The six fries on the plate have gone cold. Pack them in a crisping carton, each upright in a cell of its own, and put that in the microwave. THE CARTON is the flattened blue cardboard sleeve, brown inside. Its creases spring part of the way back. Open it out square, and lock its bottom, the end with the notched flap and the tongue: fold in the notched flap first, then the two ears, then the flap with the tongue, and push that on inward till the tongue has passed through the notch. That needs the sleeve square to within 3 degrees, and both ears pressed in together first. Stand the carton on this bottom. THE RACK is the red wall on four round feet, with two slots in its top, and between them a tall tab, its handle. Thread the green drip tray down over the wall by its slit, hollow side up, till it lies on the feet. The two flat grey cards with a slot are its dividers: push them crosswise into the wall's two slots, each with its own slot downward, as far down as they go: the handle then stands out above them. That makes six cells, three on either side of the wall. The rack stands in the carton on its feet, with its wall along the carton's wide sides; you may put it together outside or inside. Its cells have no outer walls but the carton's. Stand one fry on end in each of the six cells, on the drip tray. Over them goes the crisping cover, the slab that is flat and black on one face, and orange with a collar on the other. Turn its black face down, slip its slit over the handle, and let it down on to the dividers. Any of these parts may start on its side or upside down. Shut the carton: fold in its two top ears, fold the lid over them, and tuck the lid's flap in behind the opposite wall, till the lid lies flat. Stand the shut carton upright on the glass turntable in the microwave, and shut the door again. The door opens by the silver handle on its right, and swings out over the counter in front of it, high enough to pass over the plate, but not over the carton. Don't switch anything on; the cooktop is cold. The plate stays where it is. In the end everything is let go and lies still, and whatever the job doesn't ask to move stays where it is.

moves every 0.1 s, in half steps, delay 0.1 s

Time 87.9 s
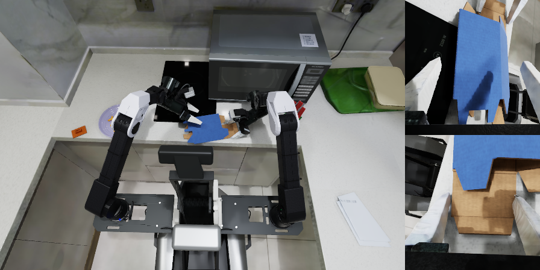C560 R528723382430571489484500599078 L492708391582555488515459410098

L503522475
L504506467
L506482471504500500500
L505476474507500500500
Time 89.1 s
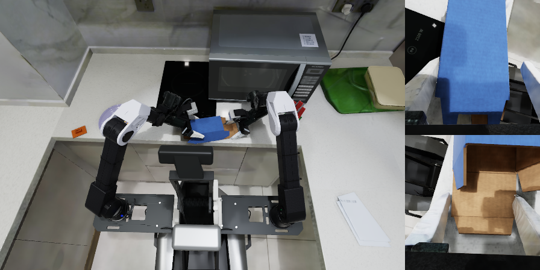C560 R528723382430571488483500599078 L494709377580560504519482403099

L497514488518502503500
L497516490514502503491
L497512495508502502491
L498510497505500501495
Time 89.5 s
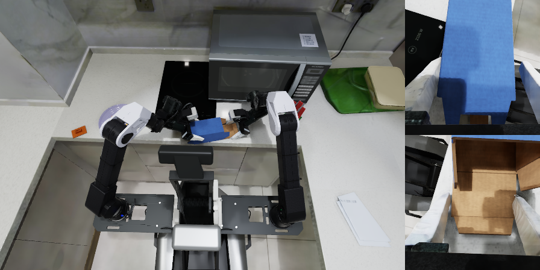C560 R528723382430571488483500599078 L494711376579561510518492402095

L498512497505500501493
L497514499508500502494
L496514498507502503500
L497512495501502502484
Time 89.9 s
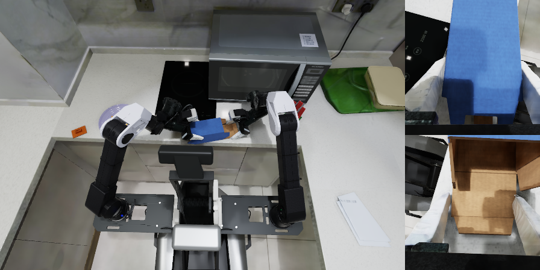C560 R528723382430571488483500599078 L493712377579560514518499402085

L497508495498500501484
L498508497498500501488
L497508499499498503489
L496508500499498503489
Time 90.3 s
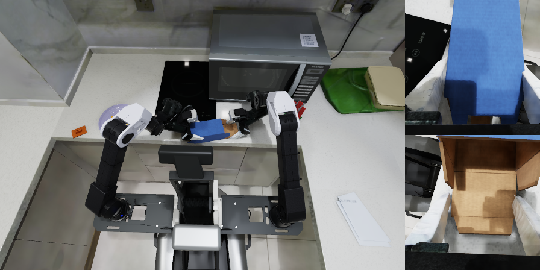C560 R528723382430571489484500599078 L494712376579560513517500401081

L495508499498498504489
L495508499
L496508498
L496508500
L497506499
L497506499
L497506499
L497506499
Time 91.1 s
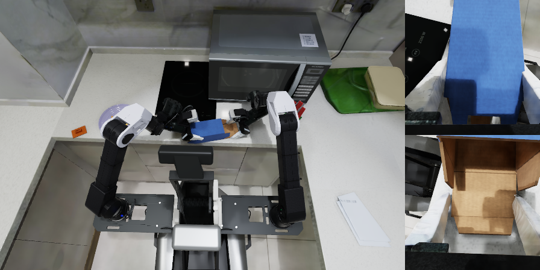C560 R528723382430571489484500599078 L494712376579560513517500401081

L497506499
L497506499
L497506499
L499506498
L499506498
L499506498
R500500500500500500516 L497506499
R500500500500500500516 L497506499
R500500500498502501511 L497506499
L499506498
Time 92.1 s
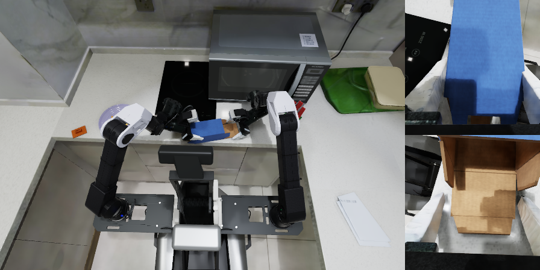C560 R528723382430571489483499599091 L494712376579560513517500401081

L499506498
L497506499
L497506499
R500470500 L499506498
R500438500 L499506498
R495414508504500500506 L497506499
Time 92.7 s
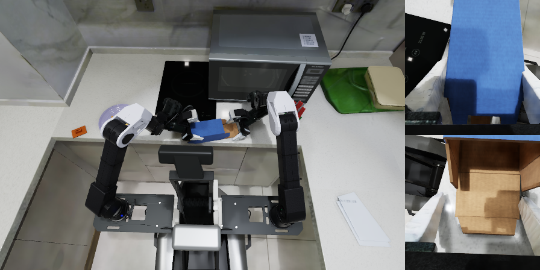C560 R528721381430570487483503599093 L494712376579560513517500401081

R492404510509500499506 L497506499
R473430505507500496504 L499506498
R456458501506498494500 L499506498
R451476496504494495500 L497506499
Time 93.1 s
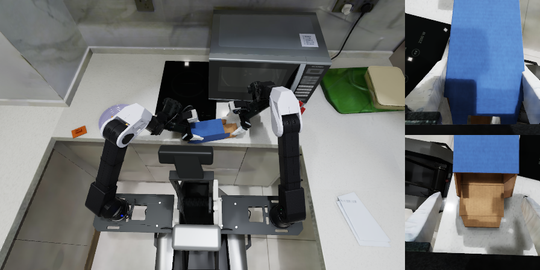C560 R526709382432572488485502599099 L494712376579560513517500401081

R471484499503496498500 L497506499
R478488499503498498500 L497506499
R478492499 L499506498
R477490500503498498500 L499506498
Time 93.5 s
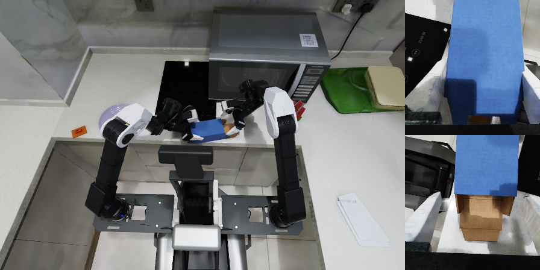C560 R521707381434574487483503599099 L494712376579560513517500401081

R477490500505498497500 L499506498
R479488501 L497506499
R482488501503498498500 L497506499
R482488501 L499506498
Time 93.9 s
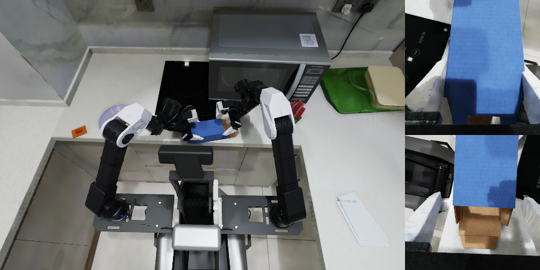C560 R517707380436575487483503599099 L494712376579560513517500401081

R482490501 L499506498
R488494500 L497506499
R495494503 L497506499
R498494504 L499506498
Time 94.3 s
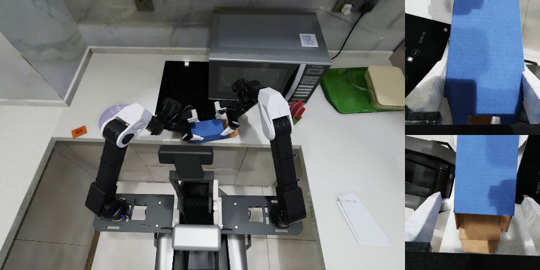C560 R515706380436576487482503598099 L494712376579560513517500401081

R498494504 L499506498
R498494504 L497506499
R498494504 L497506499
R498494504 L499506498
R498496501 L499506498
L497506499
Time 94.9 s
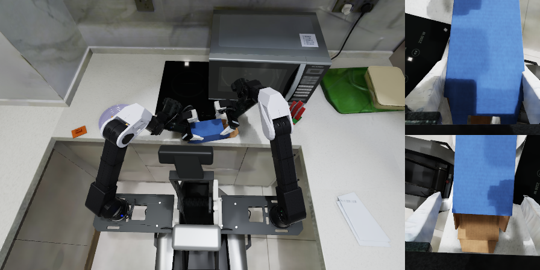C560 R514706380436576487482502598099 L494712376579560513517500401081

L497506499
L499506498
L499506498
L497506499
R489512497 L497506499
R479524496498502501500 L499506498
R483522491 L499506498
R490524492 L497506499
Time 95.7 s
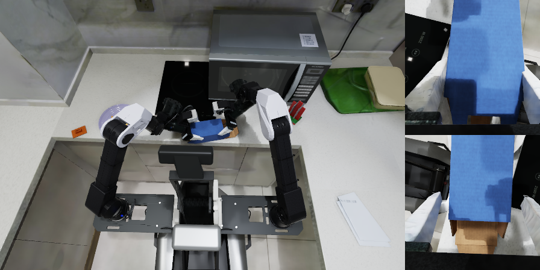C560 R512707380436576489483501599099 L494712376579560513517500401081

R495528496 L497506499
R494530494 L499506498
R497520495 L499506498
R497518495 L499506498
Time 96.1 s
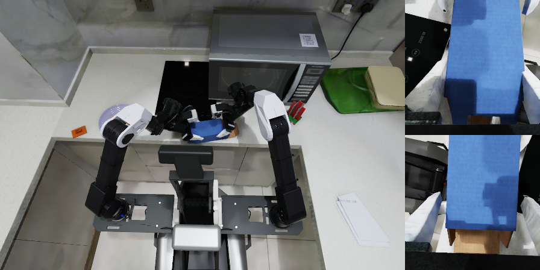C560 R511711380435575488483501599099 L494712376579560513517500401081

R498518497 L497506499
R497520495 L497506499
R497522495 L497506499
R497522495 L499506498
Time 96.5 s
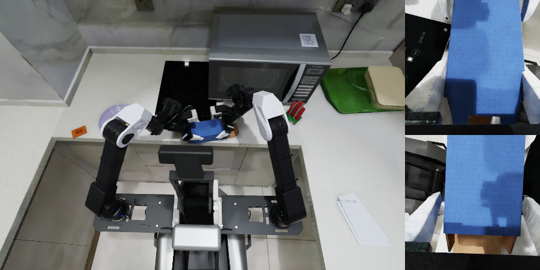C560 R510714380435575489483501599099 L494712376579560513517500401081

R497516495 L499506498
R500510496497500499468 L499506498
R501506497498500501468 L497506499
R501506497498500501481 L497506499
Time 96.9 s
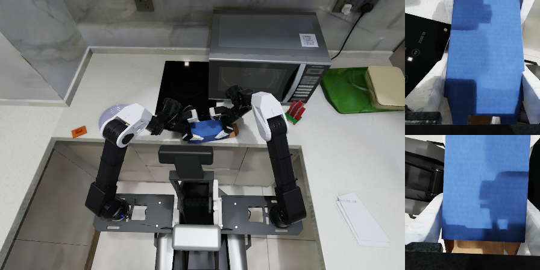C560 R509715380435575488483501599086 L494712376579560513517500401081

R502506499500500500487 L498504497
R502506499500500500487 L498504497
R502504499500500500487 L498504497
R502504499 L498504497
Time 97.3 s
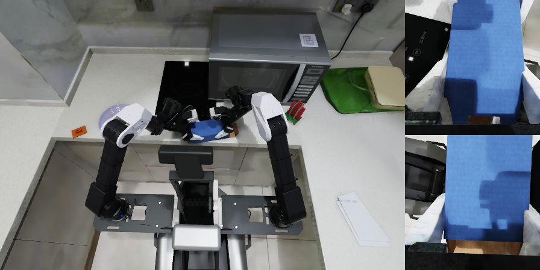C560 R509715379435575488483501599081 L494712376578561514517500401081

R500504500 L500504496
R500504500 L498504497
R502504499 L499504498
R502504499 L499504498
R499504498 L499504498
L501504497
L499504498
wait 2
L499504498
L499504498
hold
L499504498499500498521
L499504498499500498521
L505488504505502497514
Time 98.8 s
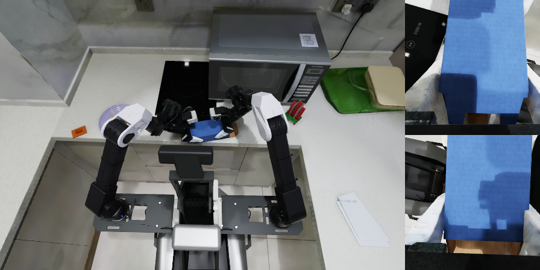C560 R509715379435575489483500599081 L492717375576564511519495402093

L514462515514504492500
L514462515514504492500
L508480509507500496500
L503492505
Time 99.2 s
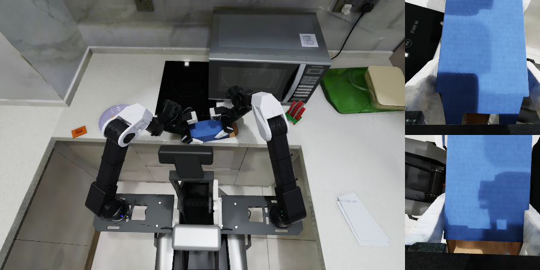C560 R509715379435575489483500599081 L493716375577562512518497402101

L488476500
L476458495
L467448496
L465450495
